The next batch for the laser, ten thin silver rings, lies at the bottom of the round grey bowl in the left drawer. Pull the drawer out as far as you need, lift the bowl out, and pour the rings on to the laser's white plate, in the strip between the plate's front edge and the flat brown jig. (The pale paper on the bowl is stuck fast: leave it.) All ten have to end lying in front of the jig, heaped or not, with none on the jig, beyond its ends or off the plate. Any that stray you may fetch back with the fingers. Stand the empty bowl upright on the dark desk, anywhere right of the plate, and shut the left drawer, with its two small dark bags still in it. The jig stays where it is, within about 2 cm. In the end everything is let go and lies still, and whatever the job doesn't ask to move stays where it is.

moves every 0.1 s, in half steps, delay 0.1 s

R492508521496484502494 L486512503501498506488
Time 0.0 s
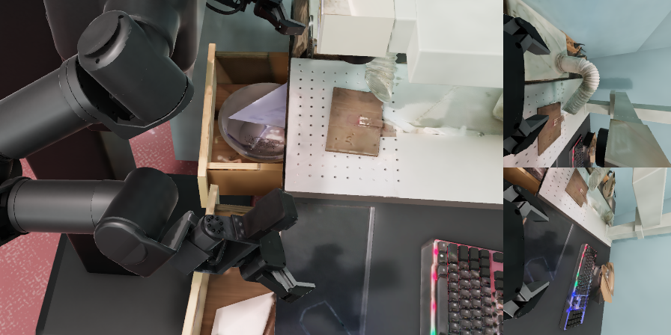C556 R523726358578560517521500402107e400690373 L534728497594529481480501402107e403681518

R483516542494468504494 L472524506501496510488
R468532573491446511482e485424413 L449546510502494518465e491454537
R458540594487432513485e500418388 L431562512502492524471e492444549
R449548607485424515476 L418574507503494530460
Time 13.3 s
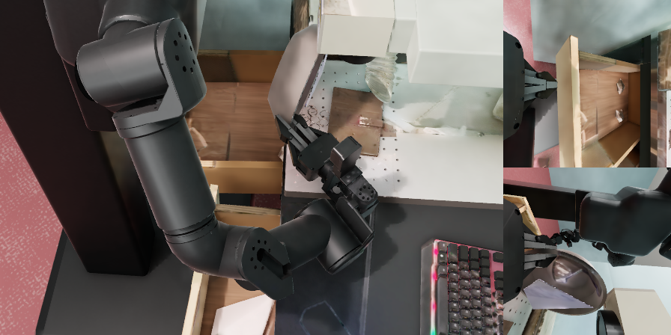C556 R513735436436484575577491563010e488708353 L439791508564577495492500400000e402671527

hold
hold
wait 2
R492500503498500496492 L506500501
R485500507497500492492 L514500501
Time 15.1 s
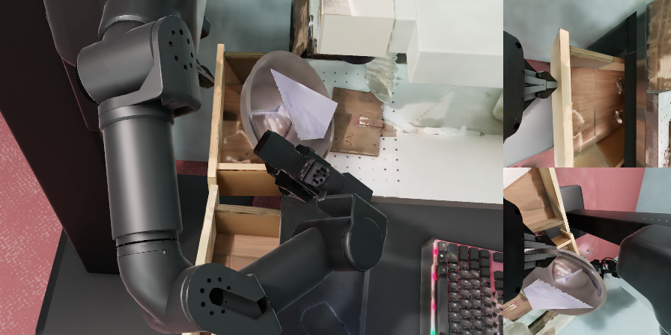C556 R510737409459564565552457574010e477679322 L476792505562578495492500400000e409677537

R548520375480500460492e464452475 L604492495
R546520376482500459492e466456479 L604492495e522542496
R544522378483502461492 L602492495e523544492
R541524374483502463492 L602492495
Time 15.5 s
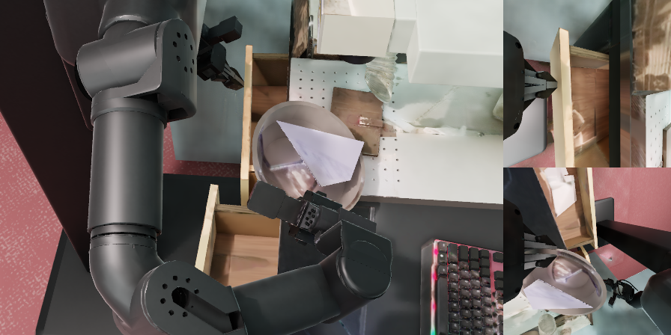C556 R519741384482581556537453580010e470668316 L494792503562578494491500400000e413684538

R542524376483502463492 L580492497
R541522374483502465492 L558490499
R536528386485500469492 L540494501
R533536397485502471492 L536496499
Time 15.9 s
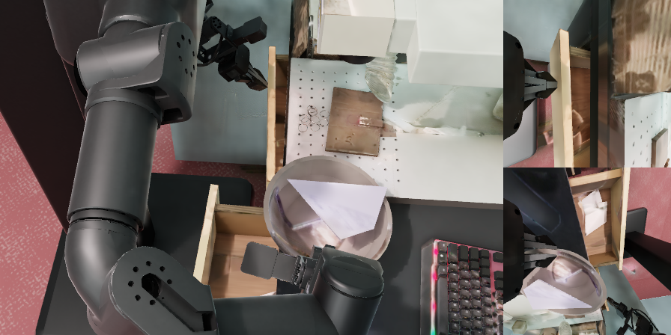C556 R528747359505588547525454585010e466658314 L507792502563577495492500400000e417690537

R517540442491502485492 L532494501
R502540478 L526494502
R500532502 L516494503
R500520502 L510494503
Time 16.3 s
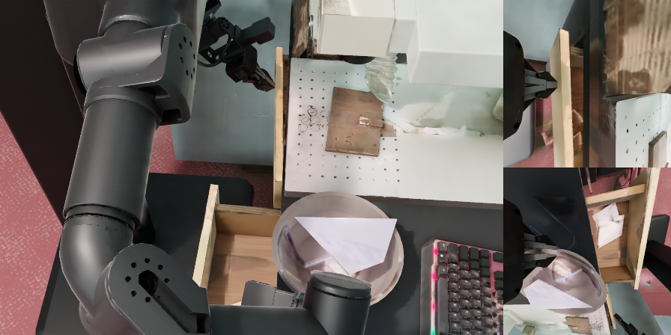C556 R532754348514590542521456587010e465656314 L511792502563577494492500400000e419693537

R500510502 L508496501
R498506500 L508496501
R498506498 L506496501
R498504498 L504496502
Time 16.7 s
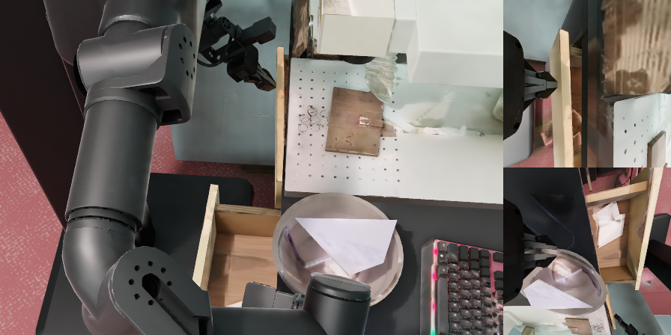C556 R532755349514590542521456587010e465658314 L511792502563577495492500400000e419693537

R498504498 L504496502
R498504498 L504496502
R498504498 L504496502
R498504498 L504498502
R498504498 L504498502
L504498502
L504498502
L504498502
L504498502
R500500500500500498530 L496496502
R500500500500500498530 L488492503
R498488500502500500523 L466490503502500500514
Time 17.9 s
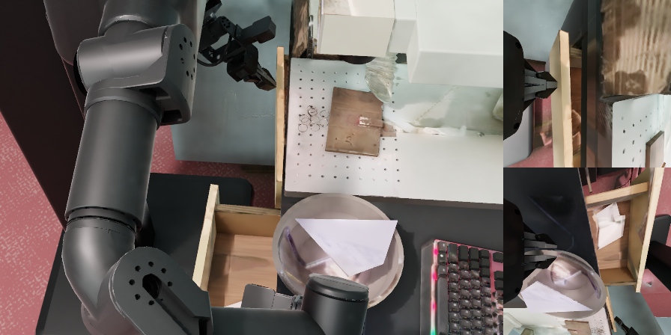C556 R531756348514590541521457588023e465658314 L511791502564577495492500400000e419692537

R502480496502500500507 L444492503502500502513
R501466488 L428496502500500504537
R500454482 L428494502498502504529
R498436476500500496509 L432496502498502504540
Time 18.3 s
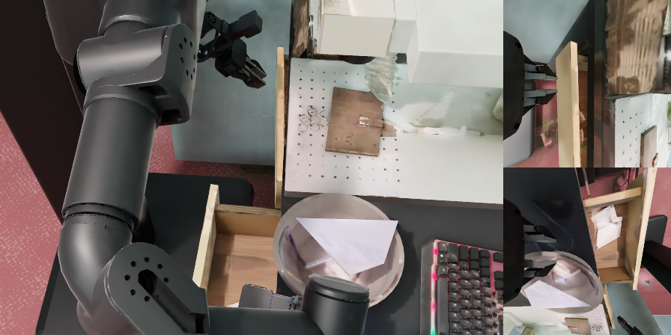C556 R530752346513590542522456587038e464654313 L503787503566575496493500400027e415686538

R496424474500500498509 L436496501500502504527
R498416472500498498523 L448500500501500506526
R500416476500498496519 L458504500501500506514
R500434482500500496519 L474504498500500504508
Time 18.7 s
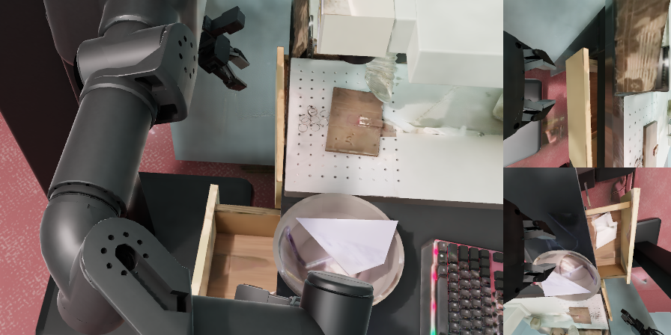C556 R528738341513590542522456587056e461644313 L495785504565576495492500400065e411680539

R501454490500500498510 L482506498
R502478498500500498505 L486506495
R506490499 L486506495
R502496502 L486506495
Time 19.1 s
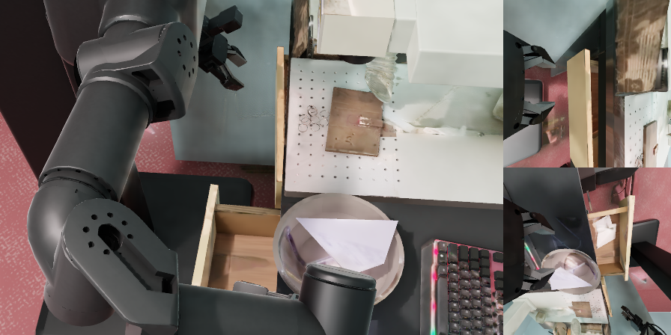C556 R528731339514590541522457587070e460638314 L494785504565576496493501400069e411679539

R502496502 L486506495
R504496502 L490506497
R504496502 L494504499
R504496502
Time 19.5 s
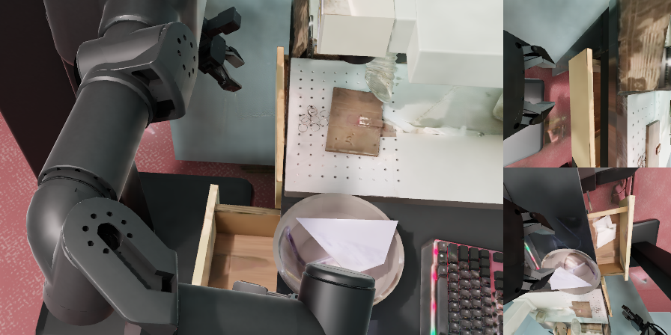C556 R528731339514590541521456587070e459638314 L492786504564577495492500400069e411679538

R502496502
hold
hold
hold
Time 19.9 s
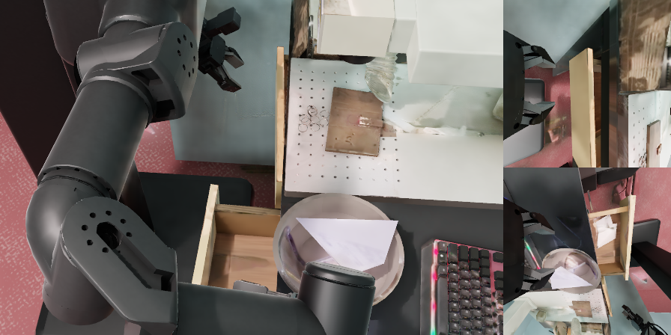C556 R528731339514590541521456588070e459638314 L492786504564577495492500400069e411679538

hold
hold
hold
hold
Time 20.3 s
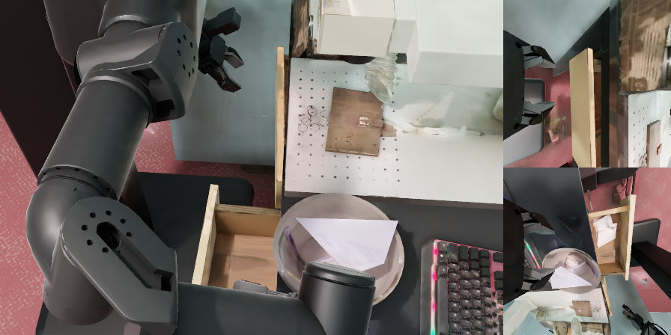C556 R528731339514590541521456587070e459638314 L492786504564577495492500400069e411679538

hold
hold
hold
hold
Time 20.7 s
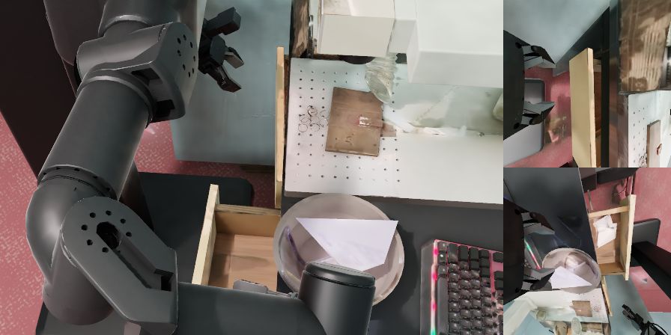C556 R528730339514590541521456587070e459638314 L492786504564577495492500400069e411679538

hold
hold
hold
hold
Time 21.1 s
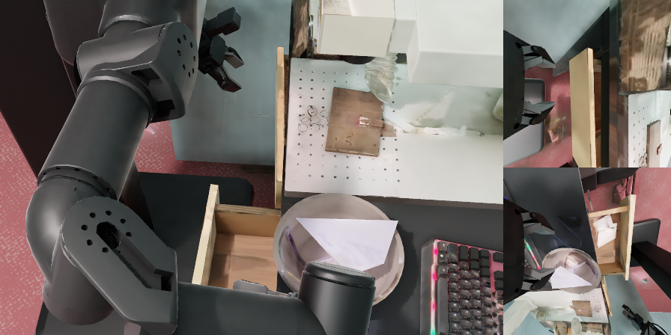C556 R528730339514590541521456587070e459638314 L492786504564577495492500400069e411679538

done
